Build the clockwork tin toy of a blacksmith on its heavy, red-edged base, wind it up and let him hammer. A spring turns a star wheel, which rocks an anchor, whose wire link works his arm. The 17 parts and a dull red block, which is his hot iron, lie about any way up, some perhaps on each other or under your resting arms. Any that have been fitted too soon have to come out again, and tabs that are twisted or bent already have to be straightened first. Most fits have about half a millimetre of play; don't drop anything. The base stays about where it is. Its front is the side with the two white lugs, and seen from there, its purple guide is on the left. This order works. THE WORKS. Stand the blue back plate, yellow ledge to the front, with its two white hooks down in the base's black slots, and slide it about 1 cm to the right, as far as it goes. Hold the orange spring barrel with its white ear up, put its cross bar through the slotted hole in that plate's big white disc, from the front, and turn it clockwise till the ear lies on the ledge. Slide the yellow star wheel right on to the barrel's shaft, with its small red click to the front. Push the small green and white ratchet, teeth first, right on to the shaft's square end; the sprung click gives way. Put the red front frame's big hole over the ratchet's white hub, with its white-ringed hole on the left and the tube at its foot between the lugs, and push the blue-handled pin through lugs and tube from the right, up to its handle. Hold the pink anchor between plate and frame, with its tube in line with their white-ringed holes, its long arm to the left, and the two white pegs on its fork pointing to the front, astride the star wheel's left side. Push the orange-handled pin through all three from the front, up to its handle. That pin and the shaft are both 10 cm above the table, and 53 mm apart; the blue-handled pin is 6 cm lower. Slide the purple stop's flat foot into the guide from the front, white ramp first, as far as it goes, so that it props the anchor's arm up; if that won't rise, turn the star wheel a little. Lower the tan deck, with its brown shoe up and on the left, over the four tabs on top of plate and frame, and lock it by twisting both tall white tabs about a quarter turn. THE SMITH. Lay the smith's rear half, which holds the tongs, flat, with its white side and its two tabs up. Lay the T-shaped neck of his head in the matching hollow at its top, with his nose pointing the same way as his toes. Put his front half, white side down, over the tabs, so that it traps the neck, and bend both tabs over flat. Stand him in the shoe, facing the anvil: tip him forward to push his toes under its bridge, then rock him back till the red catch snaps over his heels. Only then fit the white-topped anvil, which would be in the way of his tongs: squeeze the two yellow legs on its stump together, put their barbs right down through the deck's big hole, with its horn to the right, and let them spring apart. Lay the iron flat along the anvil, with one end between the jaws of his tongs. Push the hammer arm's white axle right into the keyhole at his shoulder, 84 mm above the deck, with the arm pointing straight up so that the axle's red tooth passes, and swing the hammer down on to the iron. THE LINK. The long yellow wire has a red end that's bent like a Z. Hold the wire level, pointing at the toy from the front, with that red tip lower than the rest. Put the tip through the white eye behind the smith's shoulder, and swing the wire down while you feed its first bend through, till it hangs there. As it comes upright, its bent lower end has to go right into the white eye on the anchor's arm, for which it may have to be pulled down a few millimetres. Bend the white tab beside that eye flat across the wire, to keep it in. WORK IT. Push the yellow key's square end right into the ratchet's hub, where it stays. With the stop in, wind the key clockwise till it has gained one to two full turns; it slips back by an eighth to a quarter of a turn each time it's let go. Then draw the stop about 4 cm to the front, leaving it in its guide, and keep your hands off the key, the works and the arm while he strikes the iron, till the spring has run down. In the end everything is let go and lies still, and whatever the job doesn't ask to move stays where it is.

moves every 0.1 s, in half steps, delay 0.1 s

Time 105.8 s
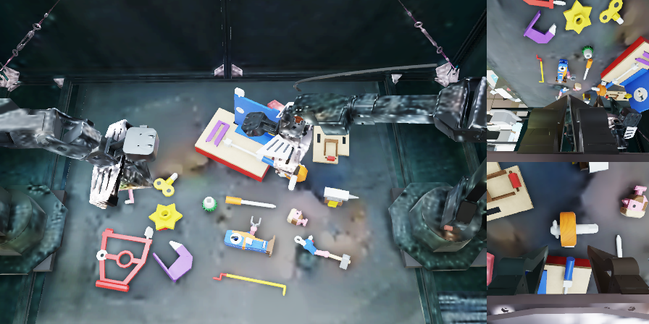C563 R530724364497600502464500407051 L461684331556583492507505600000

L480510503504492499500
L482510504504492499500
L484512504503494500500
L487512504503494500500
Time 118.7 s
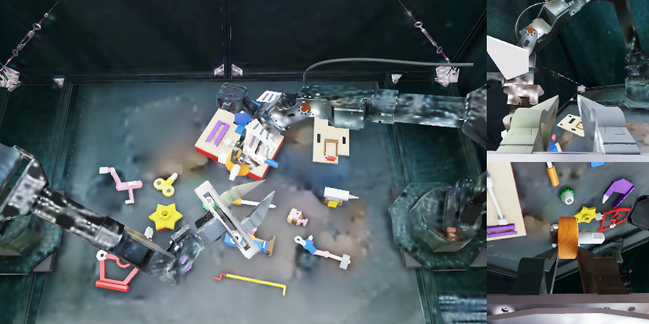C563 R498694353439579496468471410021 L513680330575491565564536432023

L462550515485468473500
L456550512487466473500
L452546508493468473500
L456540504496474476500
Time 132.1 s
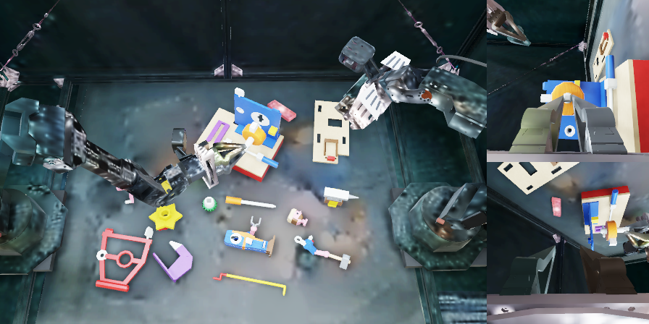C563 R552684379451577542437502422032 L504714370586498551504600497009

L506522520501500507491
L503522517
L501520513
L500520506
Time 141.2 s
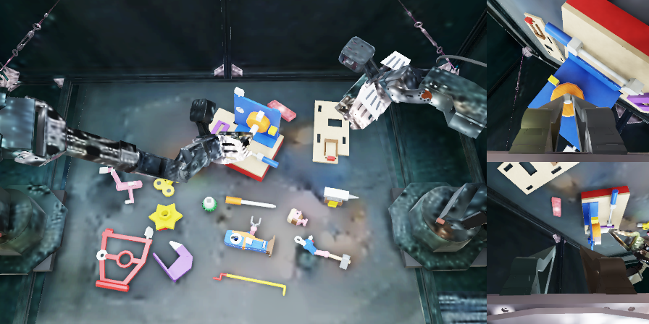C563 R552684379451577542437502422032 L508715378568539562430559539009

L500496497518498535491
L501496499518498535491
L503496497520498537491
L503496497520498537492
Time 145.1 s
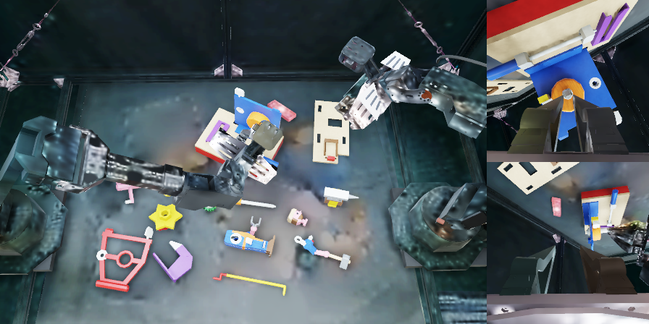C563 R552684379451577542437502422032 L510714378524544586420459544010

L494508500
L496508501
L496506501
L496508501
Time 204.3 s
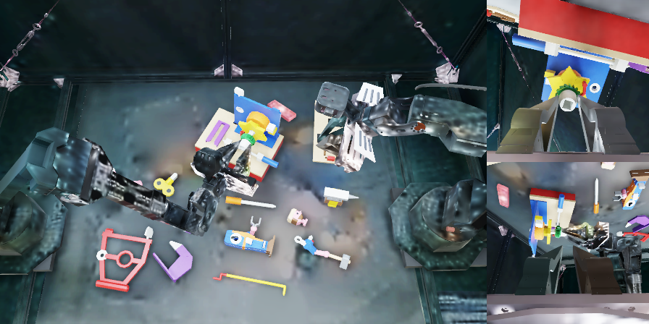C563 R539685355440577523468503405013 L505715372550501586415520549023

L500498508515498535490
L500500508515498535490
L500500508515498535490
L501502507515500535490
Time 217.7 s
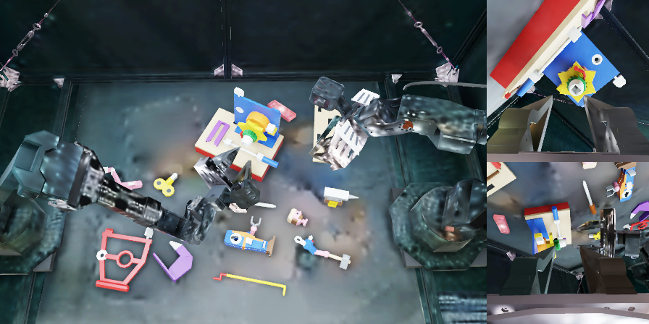C563 R537690355444581518447482417032 L505717365554512584443432546039

R490506513473536504500 L504502493463514483500
R489506511473536504500 L501502493462512484500
R487506513472534503500 L499502496462510484500
R487506513473536504500 L496500496462510484500
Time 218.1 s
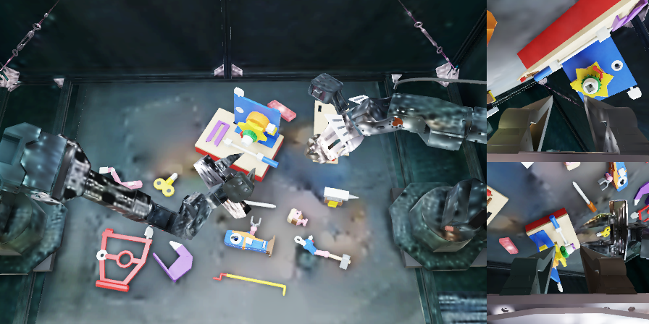C563 R536693356447583516431468435032 L507718361563523574441452565039

R490508513472536503500 L494504494461510486500
R489506511475536503500 L492502491460508488500
R489506514475536503500 L489504489459508490500
R489506514475536503500 L486504486459506490500
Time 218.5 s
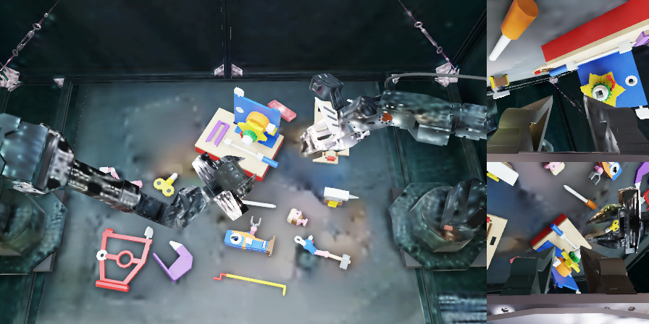C563 R534696357450586512419459458032 L508718358570534563442476578039

R489506514475536503500 L485506487458506491500
R490506513475536503500 L482506484458504494500
R490506515476536501500 L479504484459504495500
R490506515476538501500 L475506480458502497500
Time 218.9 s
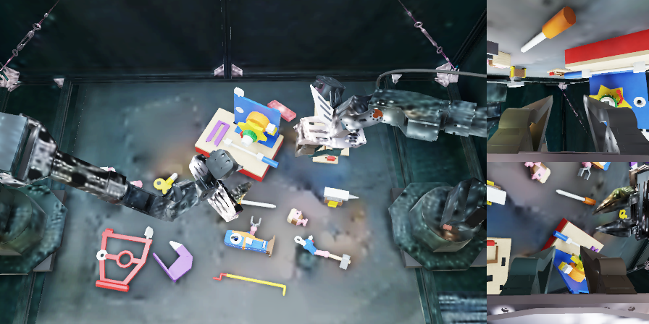C563 R533699358453588509413454484032 L506719353575544549445501583039

R490506515476538501500 L472506480458502497500
R490506515475538500500 L469508477458502500500
R490506515476536501500 L466510477459502501500
R491506514477534500500 L465510479460500503500
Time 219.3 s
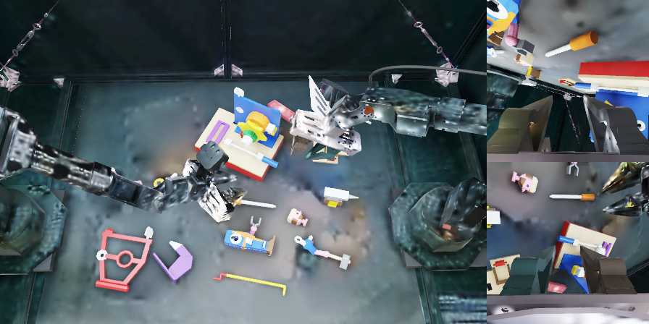C563 R532702359455589505412455512032 L503719347577554534447525581039

R491504514482532501500 L466508483466498505500
R493502513484526501500 L470508487472498505500
R496498513487520501500 L472510491477498505500
R496496513490516501500 L476508496482498504500
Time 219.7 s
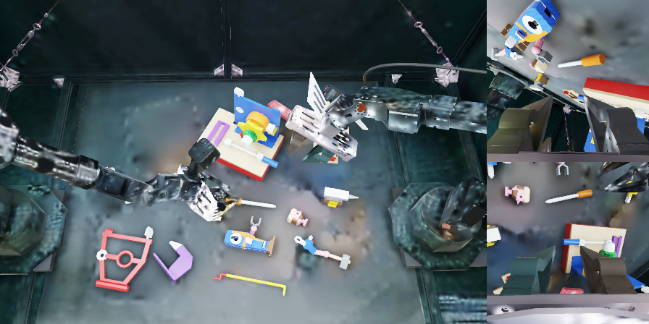C563 R531704359457590502415459532032 L498720343577560522447540575039

R496496513493514501500 L477508500484498504500
R497496511493514501500 L479508498487498504500
R497496511493514501500 L479508498487496504500
R496496513493514501500 L477508497487496504500
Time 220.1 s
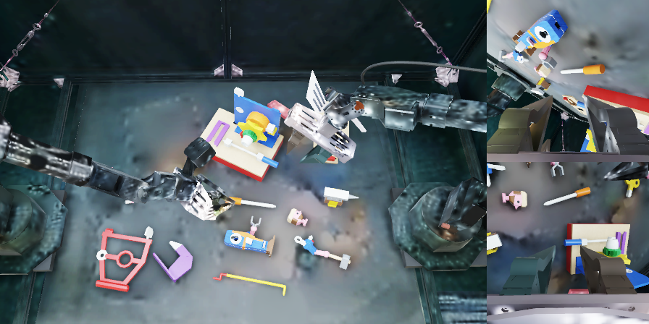C563 R530705360458591500418461542032 L496720341576563516446547570039

R497494511496510501500 L483508500490498504500
R499492510 L487508507
R499490510 L490508510
R499488510 L491506511
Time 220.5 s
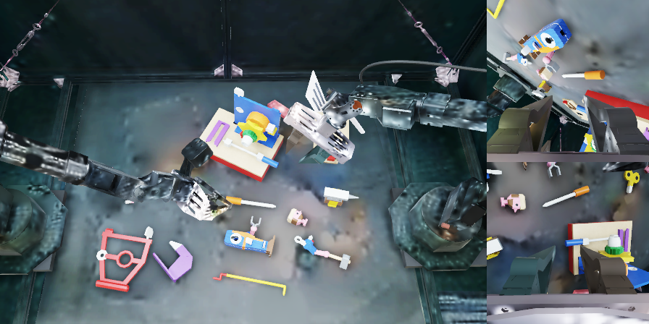C563 R530706360458591500419463546032 L495720339575564513446550568039

R500490508 L493508510
R500490508 L493508510
R499492507 L493506510
R499492504 L496504504
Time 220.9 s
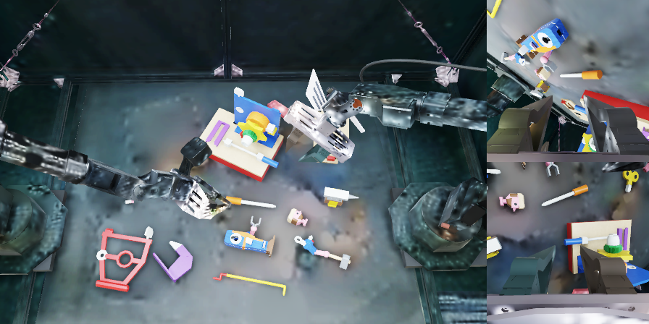C563 R530705361458591500420463547032 L494720340575565514445549567039

R500494503
hold
hold
hold
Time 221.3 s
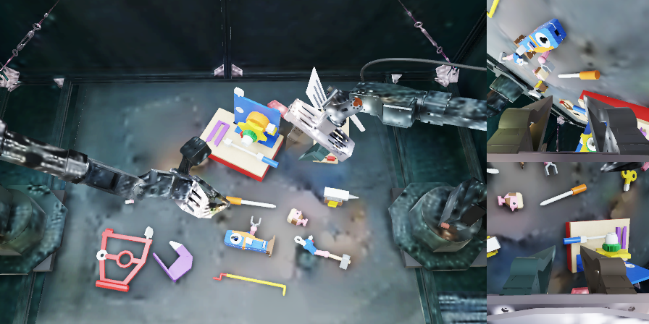C563 R530705361457590500420462547032 L494721341574565514444549567039

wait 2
R497506503493512499500 L483502486486498503500
R494512506483526497500 L468504473470496507500
R493520507477534497500 L456504464460496511500
R494524508476536496500 L451504464460496514500
R494524508475536494500 L445504464459494515500
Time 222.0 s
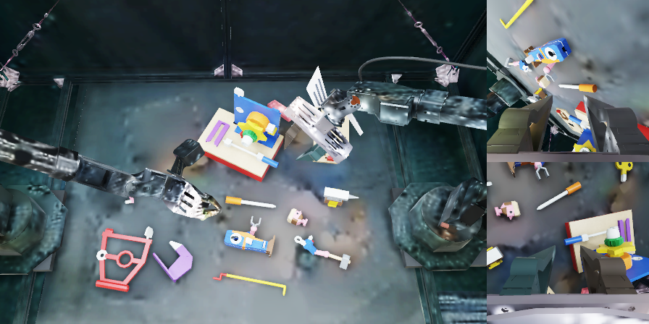C563 R529706362458591499429468562032 L488721336571570504441557557039

R494524508475536494500 L444506463460492517500
R494522506475536494500 L441506463460490519500
R494524506475536494500 L438506463462492521500
R494524506475536494500 L435506466466492522500
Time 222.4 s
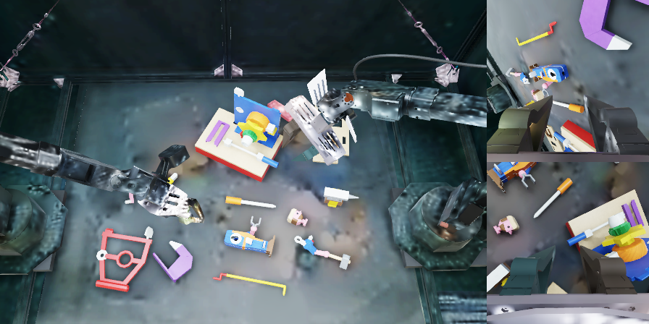C563 R528709364459591495445480581032 L478721329564576489432563538039

R496524507475536494500 L434508467464490524500
R496524507475536494500 L430508466466490525500
R496524507475536494500 L427508468466490528500
R496524507476536493500 L425508467469490531500
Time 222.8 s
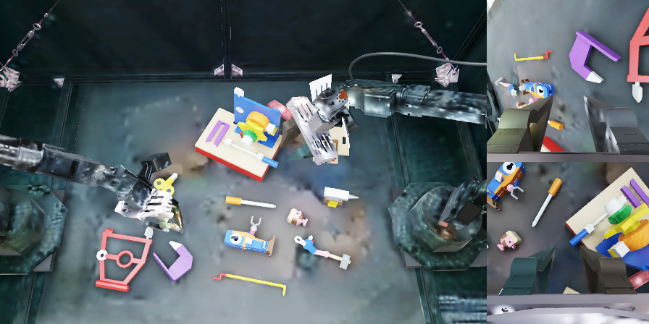C563 R528712365460591491465494594032 L467722323555580476422559521039

R497526508476536493500 L424506468470488532500
R496526507475536491500 L421506468470488532500
R497524508473536493500 L418508471471488534500
R497524506473536493500 L418508474474486537500
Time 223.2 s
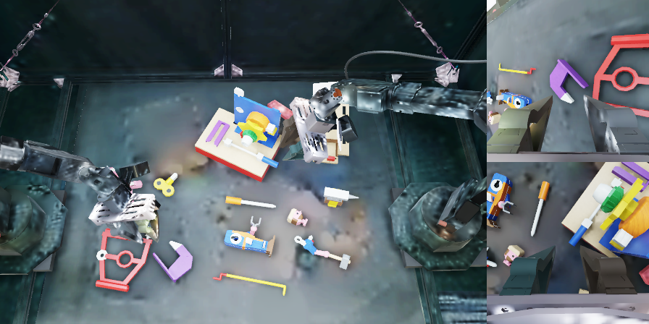C563 R527716366460591487488509599032 L454722318542583464412547505039

R499526507475538491500 L418506474476486538500
R500526506475538491500 L417508472477486539500
R499524504475536491500 L415508474477486539500
R500518503483524494500 L444508483486490528500
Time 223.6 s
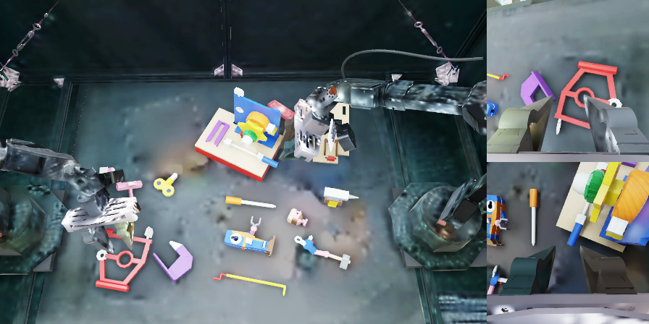C563 R526719368461590483512523597032 L440722313528585455404528492039

R500516503486520494500 L451516487488492525500
R500516503484522496500 L451522487488492525500
R500518503483522494500 L449524485487490527500
R503516500487516496500 L465516490490492521500
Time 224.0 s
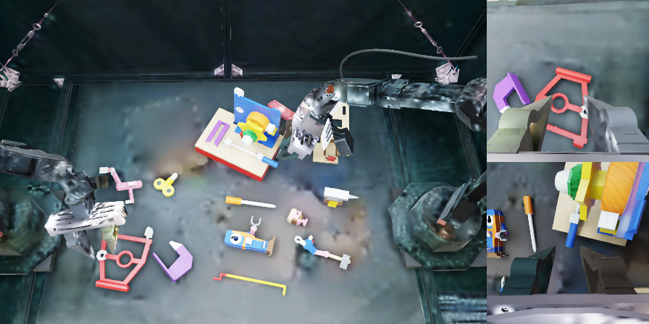C563 R526721369460590481524530592032 L432723311520585451402516487039

R501512499490514496500 L479522493494494514500
R500512497490512496500 L487528496496496510500
R501512499490512496500 L492530497497496508500
R501512499490510496500 L492528497497496508500
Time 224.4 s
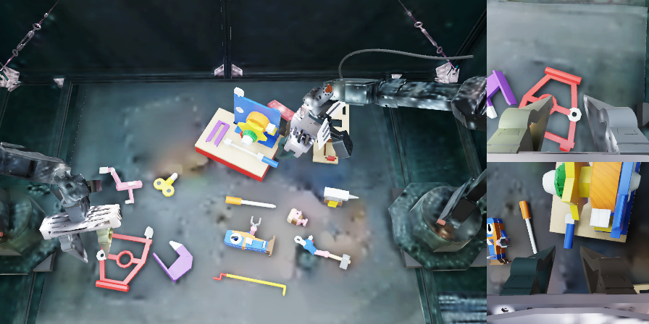C563 R525722369460589480533535588032 L428726310517584449402510484039

R501510499492510497500 L492526497497496508500
R503512497492510497500 L492526497497498508500
R503510497492510497500 L492526497497498508500
R503510497493508496500 L493524499497496508500
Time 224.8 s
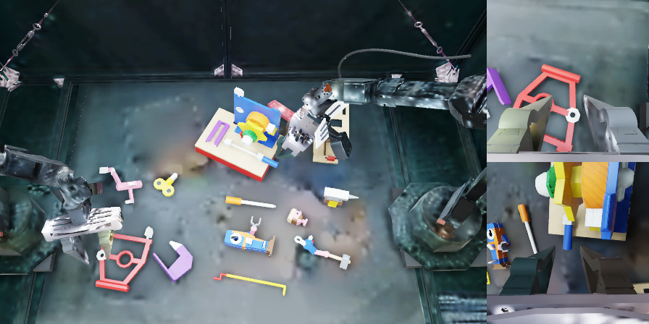C563 R525723370460589479538537585032 L427729310516584449402509484039

R504510496493506496500 L493518499497496508500
R504508496494504497500 L494512497499498507500
R506508494 L494508497497498506500
R504506496 L493508496497498506500
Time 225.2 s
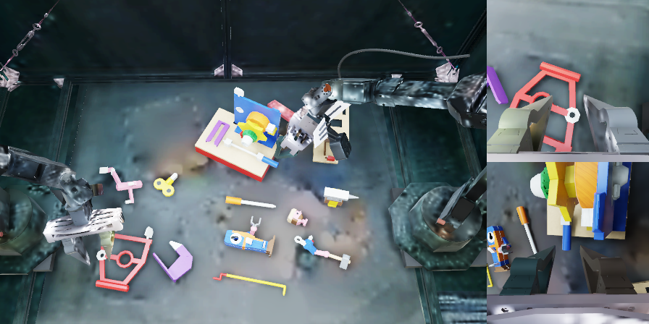C563 R525723370460589479541538583032 L427731310516584449402508483039

R504506496 L492508497496498507500
R503506494 L492508497497498508500
R503506494 L494506497497498506500
R503504497 L497502497
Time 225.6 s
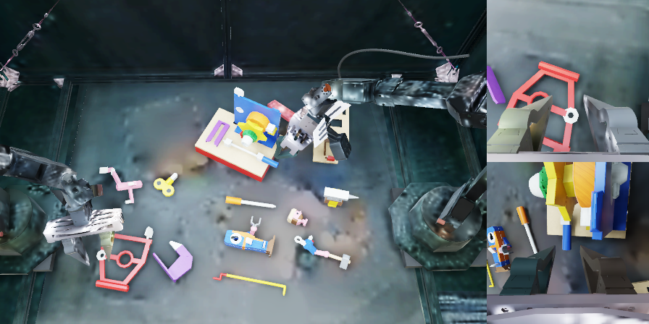C563 R525723370460589478542539582032 L427732310515584448402506483039

R503504497
R503504497
R503502497
hold
R503502497
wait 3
R493512496 L503514494
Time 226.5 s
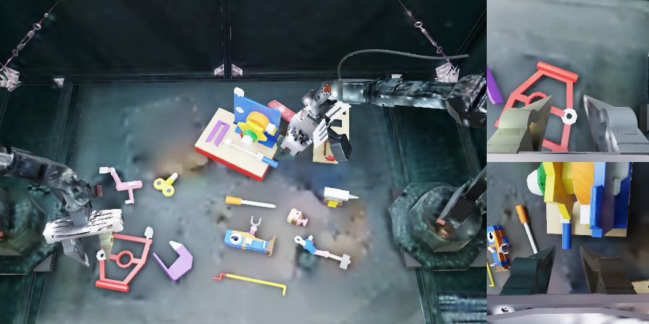C563 R526724369460589477542540582032 L427732310514584448402505482039

R487524493 L506524489
R485530490503496500500 L504528484
R486528489 L503524483
R487520487 L502518487
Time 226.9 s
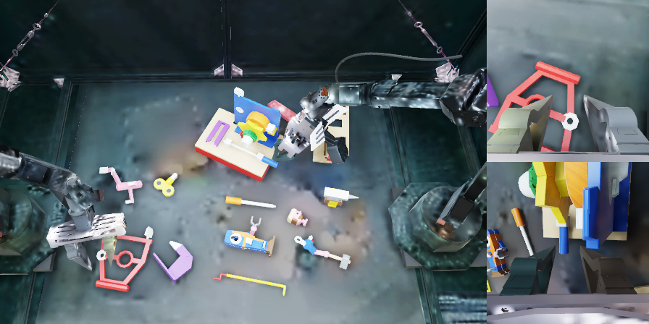C563 R524727370460589478543539581032 L427735308514584447402505481039

R489516489 L501516490
R492516489 L500514492
R492518489 L499514490
R490518487 L500514489
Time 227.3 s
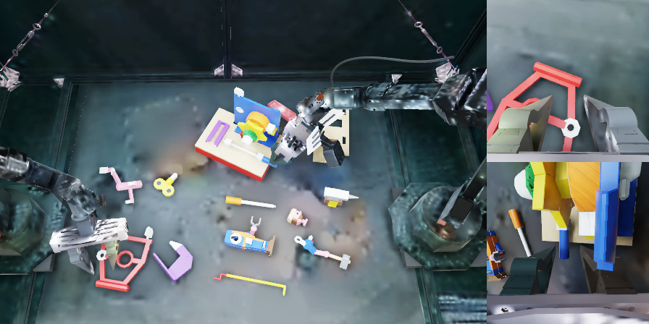C563 R523730369460589479543539582032 L428738307514584447402504481039

R492516489 L499514490
R494510489 L499508493
R496508490 L499502496
R496510490 L497500497
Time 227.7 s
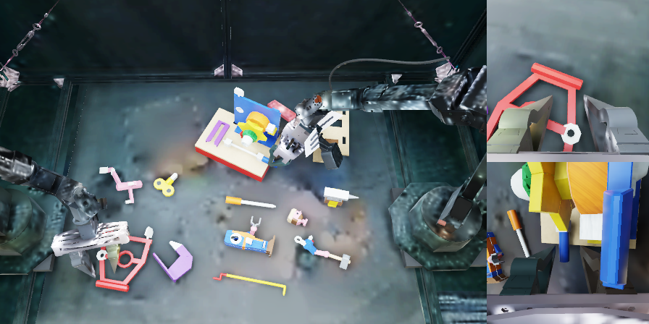C563 R522731369460589479543539582032 L428740306514584447402504480039

R496510490 L497500497
R496508490 L497500497
R496508490
R496508490
R496508490
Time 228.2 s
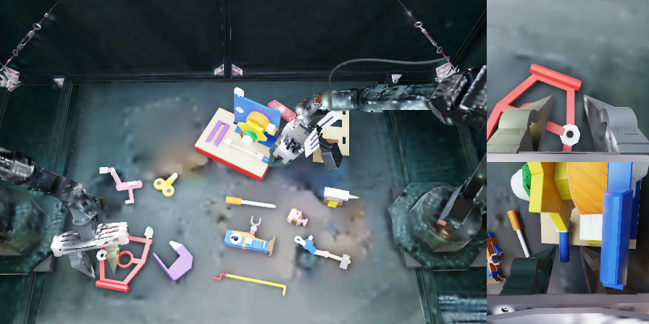C563 R522731369460589479543539581032 L428740306514584447402505481039

R496508490
R496508490
R496508490
R496508490
R496508490
R499506490499496499488 L500500500501500499461
R503504489499496499488 L500500500501500499461
R503504489500496500493 L500502500501500499475
R501504490 L500502500500500500491
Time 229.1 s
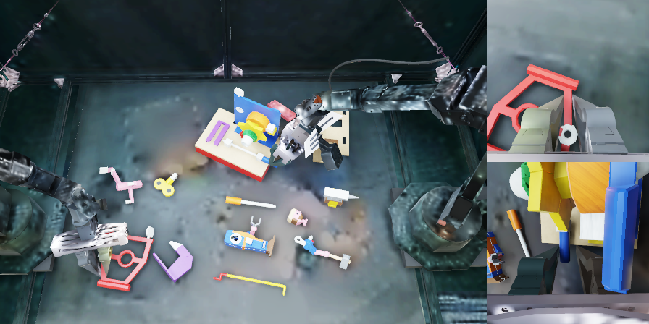C563 R522732368460589478543539581021 L428740306514584448402505482009

R500502492 L500500500500500500491
R499500493 L500500500501500501491
R499500493
R497500494
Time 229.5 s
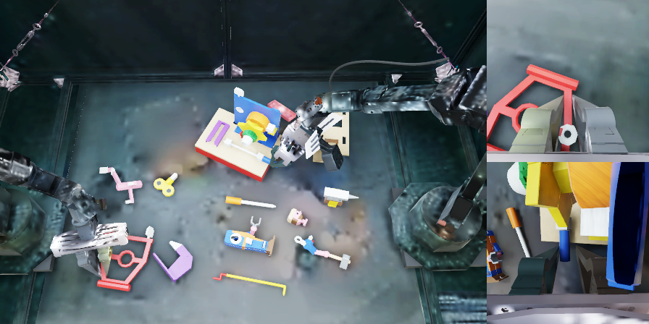C563 R523732368460589478543540581021 L428740305514584448402505482009

R499500496
R499500496
R499500496
R499498496
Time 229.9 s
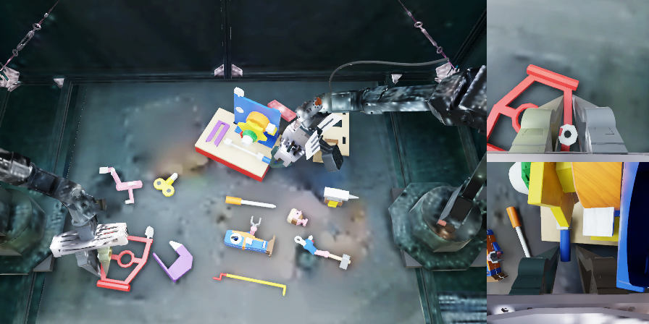C563 R523732367460589478542539582021 L428740305514584448402505482009

hold
hold
hold
hold
R499498501500500500480
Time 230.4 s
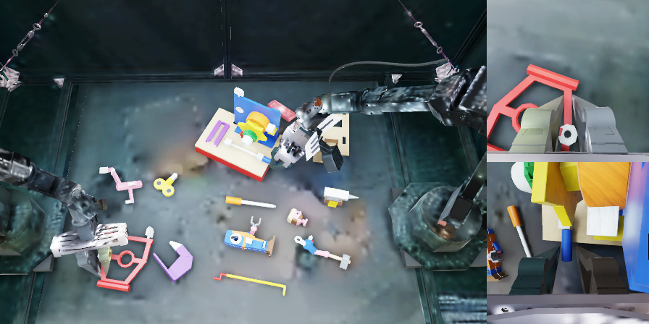C563 R522732367460589478542539582021 L428740305514584448402505482009

R500498500500500500480
R500500503501500499489
R500500503500500500490
R500500503500500500490
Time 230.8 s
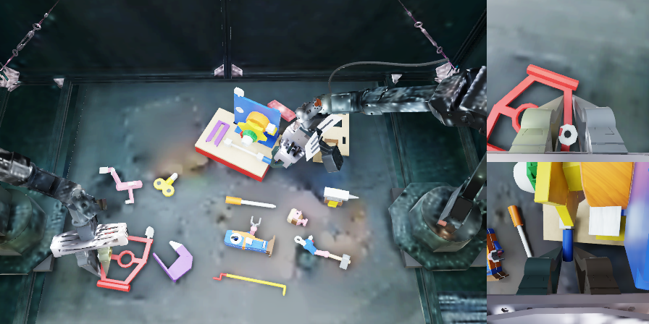C563 R522732367460589478541539582011 L428740305514584448402505482009

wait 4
R501500499 L501482501
R506500497 L501466501
R506500497 L503470500
R509500497 L501470499
R510502496 L500470500
